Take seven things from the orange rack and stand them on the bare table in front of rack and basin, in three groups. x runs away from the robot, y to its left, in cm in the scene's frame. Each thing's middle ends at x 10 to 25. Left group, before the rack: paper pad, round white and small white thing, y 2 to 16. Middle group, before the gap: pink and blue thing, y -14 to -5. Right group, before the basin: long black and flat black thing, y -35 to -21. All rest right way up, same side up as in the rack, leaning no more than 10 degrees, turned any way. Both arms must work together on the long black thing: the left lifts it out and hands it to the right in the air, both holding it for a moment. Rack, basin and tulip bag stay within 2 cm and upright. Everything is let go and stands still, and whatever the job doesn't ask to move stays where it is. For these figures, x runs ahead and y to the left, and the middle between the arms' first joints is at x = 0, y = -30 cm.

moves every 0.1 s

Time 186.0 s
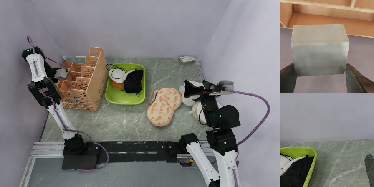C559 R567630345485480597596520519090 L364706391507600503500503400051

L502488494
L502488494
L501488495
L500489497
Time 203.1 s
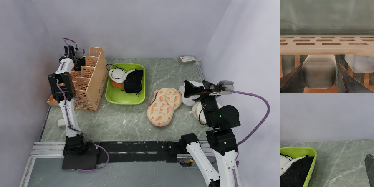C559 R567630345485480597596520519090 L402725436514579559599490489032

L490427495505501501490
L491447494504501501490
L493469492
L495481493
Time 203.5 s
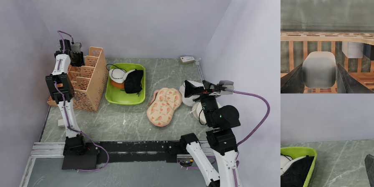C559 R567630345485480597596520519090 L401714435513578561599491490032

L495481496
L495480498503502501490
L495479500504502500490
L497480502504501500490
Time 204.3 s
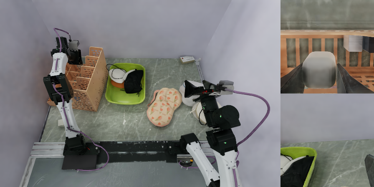C559 R567630345485480597596520519090 L399707435514576563599492489032

L502507500
L501507500
L501507500
L501507500
L501507500
L501507500
L500507500
L500506500
L499498498500499500490
L499488496502498501490
L498476492506494503490
L498462490511491505490
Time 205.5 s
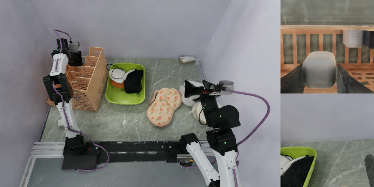C559 R567630345485480597596520519090 L399709433514578562599491489032

L493454480512487506490
L489451475511485506490
L486460469507484505490
L486474478504486504490
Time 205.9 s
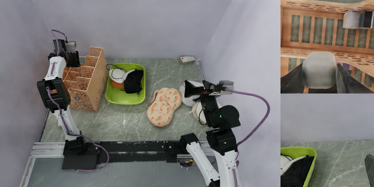C559 R567630345485480597596520519090 L399699423505574567600496497032

L485487474500487503490
L484494469497487502490
L482496458495486501490
L482491465497488502490
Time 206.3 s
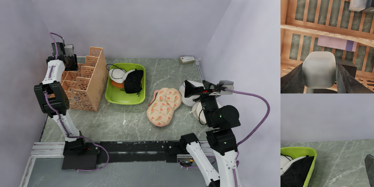C559 R567630345485480597596520519090 L398698414499576565600497506032

L482489462497488502490
L483492459495488502490
L484498451492487501490
L485499459493488501490
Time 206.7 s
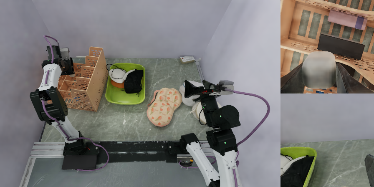C559 R567630345485480597596520519090 L394695402492577563599498514032

L485498458494488501490
L485499455494488502490
L484501448493487502490
L485499457494489502490
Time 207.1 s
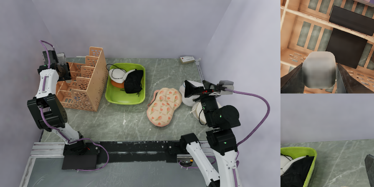C559 R567630345485480597596520519090 L391695390487580559598500522032

L485498458495488502490
L487501456495488503490
L487504448494487503490
L488502456495488503490
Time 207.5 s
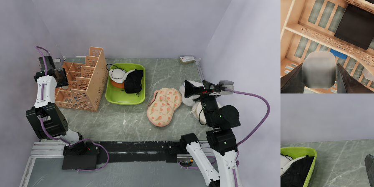C559 R567630345485480597596520519090 L389695378481581556596502529032

L491501457496487503490
L494505456496486503490
L496510448495485503490
L495506457496486503490
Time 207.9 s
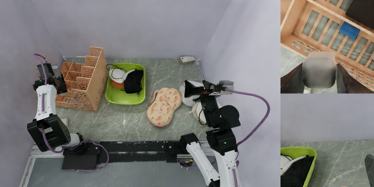C559 R567630345485480597596520519090 L389695366475581553593505537032

L498507459497485503490
L502512459497484502490
L506518453496483501490
L504514462496485502490
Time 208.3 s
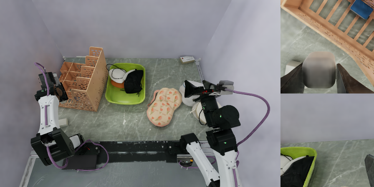C559 R567630345485480597596520519090 L391698354468580550588506547032

L508515466497486502490
L512520467497486501490
L517527461497484500490
L511520468498485500490
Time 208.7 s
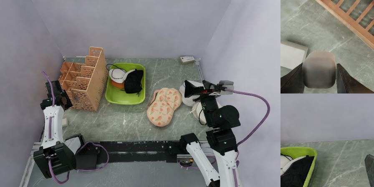C559 R567630345485480597596520519090 L398704345464580548584506554032

L511522472498486500490
L513526474498486500490
L519534472498486499490
L513525477498488500490
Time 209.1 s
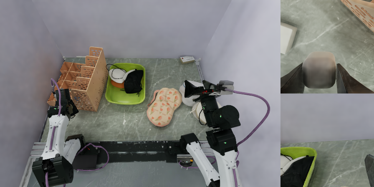C559 R567630345485480597596520519090 L405711339464581547581503558032

L508526480499487500490
L504527484499488501490
L504530484498489501490
L500527491499491502490
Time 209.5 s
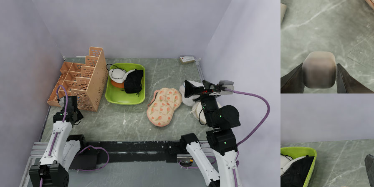C559 R567630345485480597596520519090 L410720334464582544578502562032

L494520499501491503490
L491517502502492504490
L492511503502494504490
L492509503501495504490
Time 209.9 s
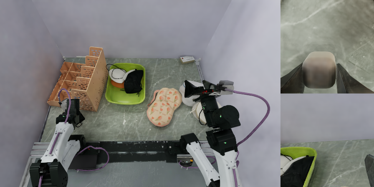C559 R567630345485480597596520519090 L410726334463582544576500565032

L492508503500495504490
L492510502500495504490
L492510500499496504490
L492510500499496504490
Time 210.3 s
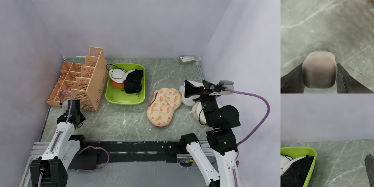C559 R567630345485480597596520519090 L410728334462582544576500565032

L492509501500496504490
L492507500499496504490
L492505499499496504490
L492502499499496504490
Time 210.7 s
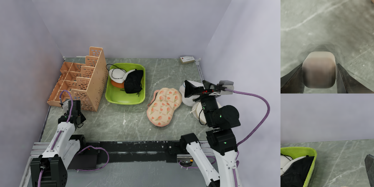C559 R567630345485480597596520519090 L410730335462581544576499565032

L492501498499496504490
L492502497498496504490
L492502496498496504490
L493502497498496504490
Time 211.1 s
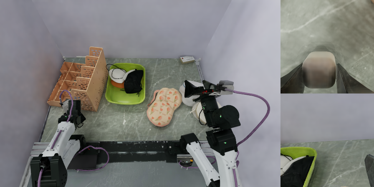C559 R567630345485480597596520519090 L409730335461581544575501566032

L495501498499497503490
L497500499
hold
hold
